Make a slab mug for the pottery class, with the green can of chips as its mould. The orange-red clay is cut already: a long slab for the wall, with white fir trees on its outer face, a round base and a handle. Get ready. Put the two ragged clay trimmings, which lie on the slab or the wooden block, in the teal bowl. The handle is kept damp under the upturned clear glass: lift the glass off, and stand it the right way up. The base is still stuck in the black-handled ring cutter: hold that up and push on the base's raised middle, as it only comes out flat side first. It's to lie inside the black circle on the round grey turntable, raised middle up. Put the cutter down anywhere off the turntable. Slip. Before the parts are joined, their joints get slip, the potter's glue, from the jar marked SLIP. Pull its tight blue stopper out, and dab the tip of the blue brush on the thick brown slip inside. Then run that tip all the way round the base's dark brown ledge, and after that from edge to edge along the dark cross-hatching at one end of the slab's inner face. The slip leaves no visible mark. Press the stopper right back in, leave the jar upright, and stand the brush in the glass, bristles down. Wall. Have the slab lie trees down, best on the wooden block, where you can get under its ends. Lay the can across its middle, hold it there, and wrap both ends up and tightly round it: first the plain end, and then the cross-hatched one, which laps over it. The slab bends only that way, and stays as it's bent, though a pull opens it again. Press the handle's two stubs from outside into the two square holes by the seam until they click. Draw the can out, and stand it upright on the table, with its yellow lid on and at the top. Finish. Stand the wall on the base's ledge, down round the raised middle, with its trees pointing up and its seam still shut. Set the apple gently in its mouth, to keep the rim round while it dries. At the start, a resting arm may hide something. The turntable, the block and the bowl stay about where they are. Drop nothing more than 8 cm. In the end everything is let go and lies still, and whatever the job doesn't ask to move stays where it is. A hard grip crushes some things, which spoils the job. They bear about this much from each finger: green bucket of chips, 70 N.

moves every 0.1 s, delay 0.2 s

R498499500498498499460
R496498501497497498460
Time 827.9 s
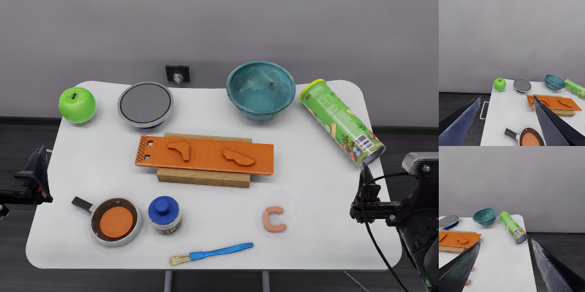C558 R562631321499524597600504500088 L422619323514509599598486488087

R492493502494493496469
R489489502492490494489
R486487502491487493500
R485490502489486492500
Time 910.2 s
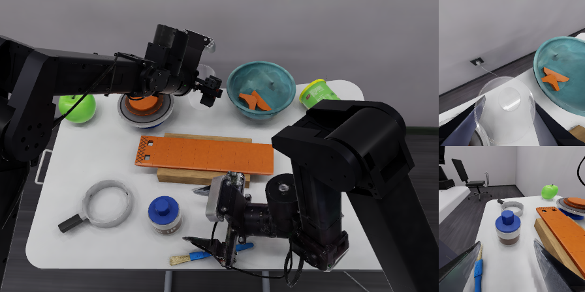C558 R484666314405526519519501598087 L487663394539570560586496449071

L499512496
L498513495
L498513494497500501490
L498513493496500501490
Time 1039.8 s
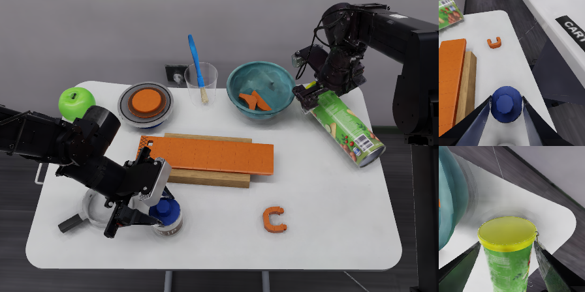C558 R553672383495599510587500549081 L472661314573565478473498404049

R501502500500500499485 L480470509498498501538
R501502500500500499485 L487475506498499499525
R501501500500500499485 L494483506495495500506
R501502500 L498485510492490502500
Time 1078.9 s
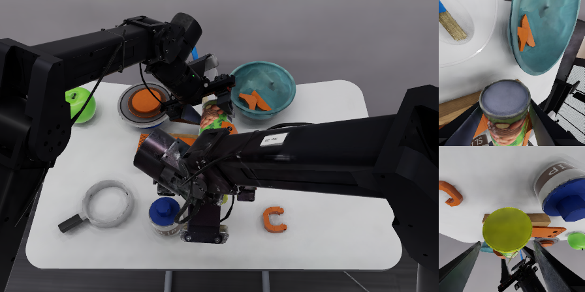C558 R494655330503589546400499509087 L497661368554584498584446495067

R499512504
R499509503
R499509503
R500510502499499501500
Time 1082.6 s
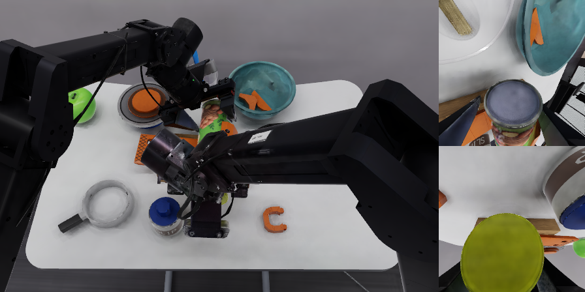C558 R494662334503589546400500507067 L495663367550586497586450496087

L506491504501500496500
L505491504501500496500
L502484504501500495500
L499478504501500495500
L492463504501500495500
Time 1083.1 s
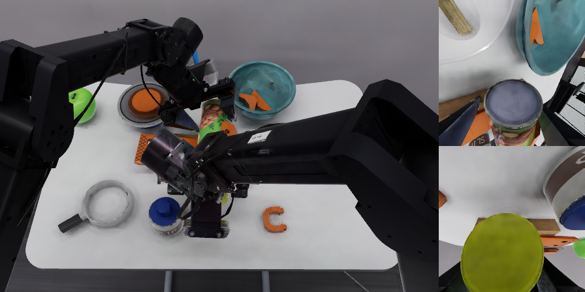C558 R494662334503589546400500507067 L495663367550586496586450496087

L485449506502500495500
L482448507505503494500
L484456504508506493500
L488474498510511492500
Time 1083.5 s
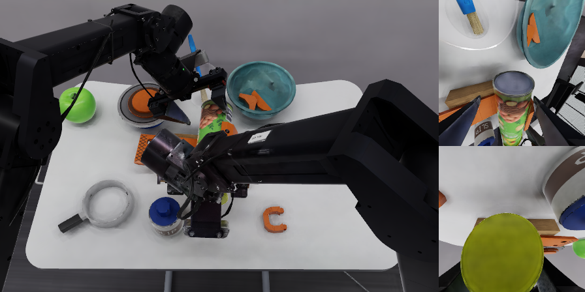C558 R494662334503589546400500506067 L490655367550587496586450497087

L491486496513514491500
L492493498516516489500
L494493501518516488500
L494492502518517487500
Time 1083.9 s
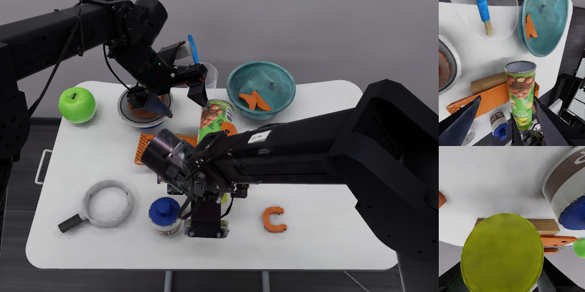C558 R494662334503589546400500507067 L481651365551586498584449482087

L494492501518517487500
L494492500518517488460
L494492501519517488460
L494492501519517487460
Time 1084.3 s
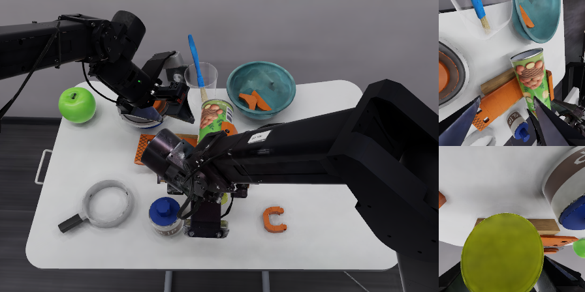C558 R494662334503589546400500507067 L475654361557582501575448459080

L494493501519517487460
L493493501519517488460
L493492501519517488473
L493492500519517488492
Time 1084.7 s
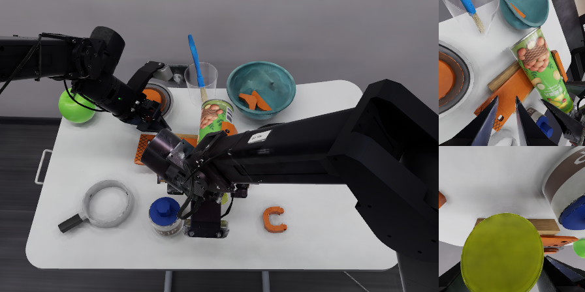C558 R494662334503589546400500507067 L469657358563577503561452437017

L494493500519517488500
L493493500519518488500
L493492501519518488500
L493493500519517488500
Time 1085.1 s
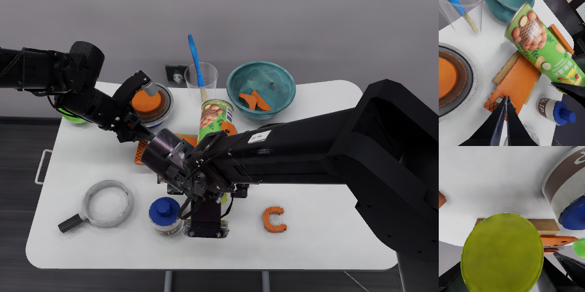C558 R494662334503589546400500507067 L462660355569573503544461419000

L492496499519517488500
L492497498518516488500
L494496499516515489500
L498493501513512490500
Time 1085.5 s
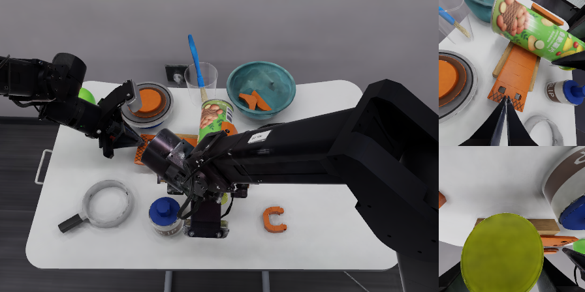C558 R494662334503589546400500507067 L456663352574567501525474406000

L500492501511510490500
L501491502510508490500
L500491502509507491500
L500491502509506491500
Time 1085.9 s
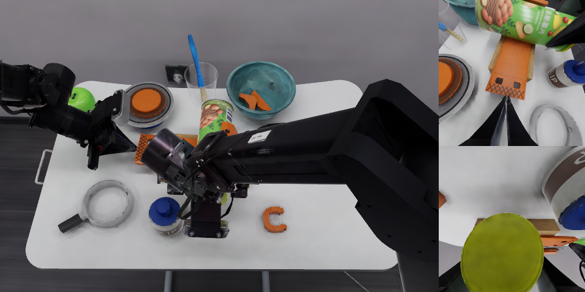C558 R494662334503589546400500507067 L452665350577564498510485402000

L502491503507505492500
L503491503507504492500
L502491503507504492500
L504490504505503492500
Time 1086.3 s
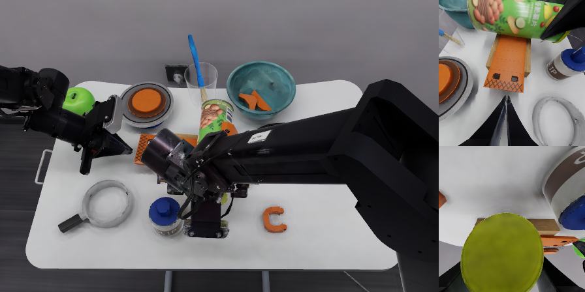C558 R494662334503589546400500507067 L450667349578562497503492400000

L505489504503502493500
L506488505503500493500
L507488506503500493500
L507488506503500493500
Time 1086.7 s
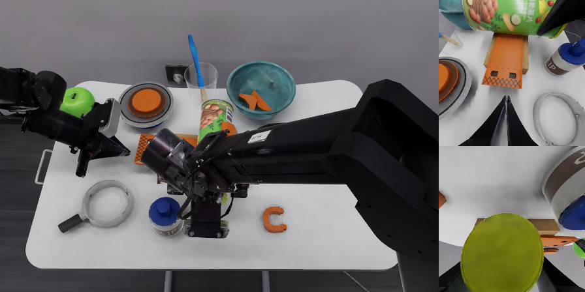C558 R494662334503589546400500507067 L448667349579562496499494400000

L507487507503500493500
L507488506503499493500
L507488506503499493500
L507488506503499493500
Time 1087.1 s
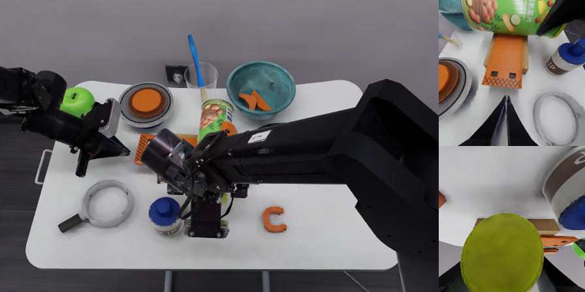C558 R494662334503589546400500507067 L448667349579561496499494400000

L506487507503500493500
L506487506503500493500
L507488506503499493500
L507488506502499493500
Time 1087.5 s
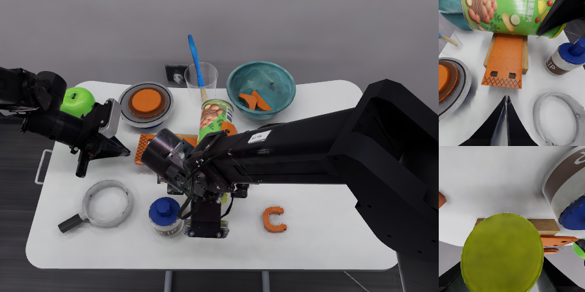C558 R494662334503589546400500507067 L448667349579561496499495400000

L507488506503499493500
L506487507503499494500
L506488506503499494500
L506488507503500494500
L506487507503500494500
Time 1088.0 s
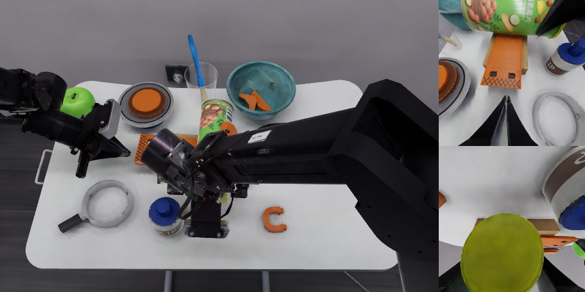C558 R494662334503589546400500507067 L448667348579561496499494400000

L506487507503499494500
L506489506502499494500
L506488506503499494500
L506488506503500494500
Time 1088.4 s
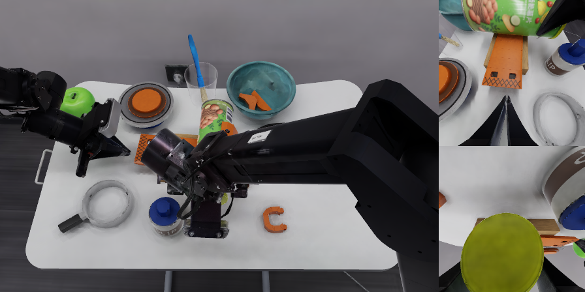C558 R494662334503589546400500507067 L448667349579561496499494400000

L506488506503500494500
L506488507503499494500
L506488506503499494500
L506488506503499494500
L506488507503500494500
L506487507503500494500
L506488507503499494500
L506489505502499494500
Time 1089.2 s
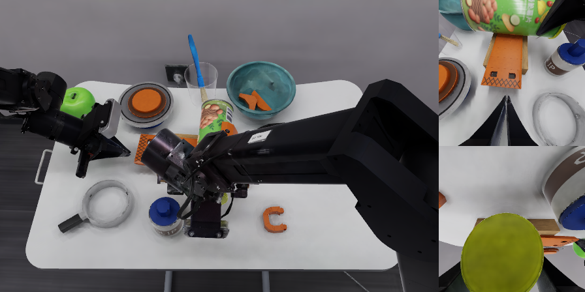C558 R494662334503589546400500507067 L448667349579561496499494400000

L506489506503499494500
L506488506503500494500
L506488506503500494500
L507492508503500493500
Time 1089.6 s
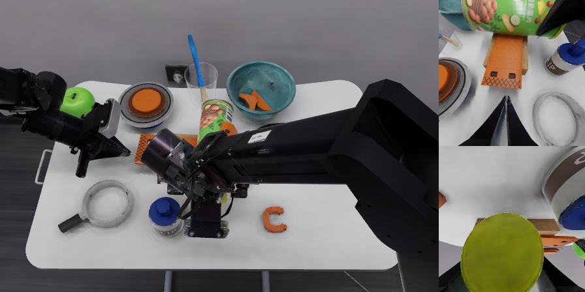C558 R494662334503589546400500507067 L448667349579561496499494400000

L507496509503500493500
L510503510503500492500
L512507512504499492500
L517505511505499492500
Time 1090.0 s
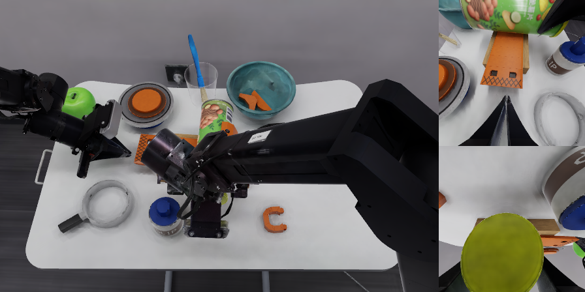C558 R494662334503589546400500507067 L449669349579561495499494400000

L520501510504499492500
L521493507503500492500
L520489506503500493500
L516480506503501493500
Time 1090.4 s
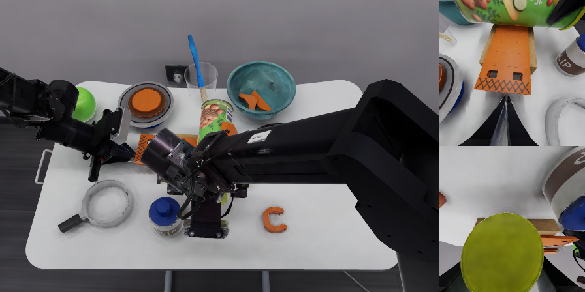C558 R494662334503589546400500507067 L452675350580560496498495400000

L512473506503501494500
L508467507503502494500
L507465507503503495500
L508465505502504495500
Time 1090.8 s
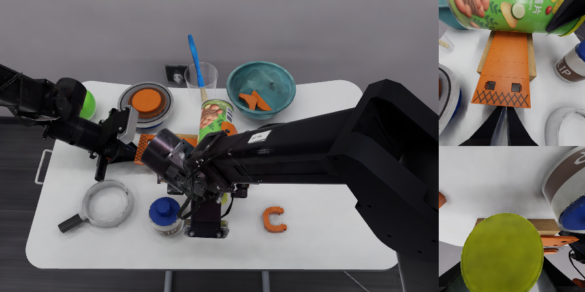C558 R494662334503589546400500507067 L455673350580560495497495400000

L510464504503504494500
L513464504503504494500
L514464504503503494500
L515464504503503494500
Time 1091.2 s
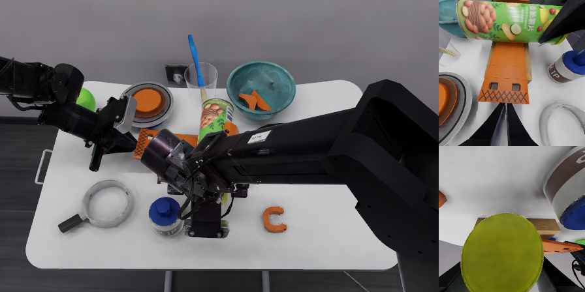C558 R494662334503588546400500507067 L455665351579561492493495400000

L516464504503504494500
L517464503502504494500
L519464503502504494500
L520466502502504494500
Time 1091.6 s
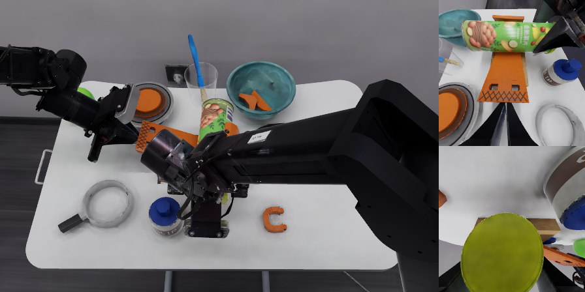C558 R495662334503588547400500507067 L458658351577563488489495401000

L520467502503504494500
L522468501503504494500
L523468501502504494500
L525469501502504494500
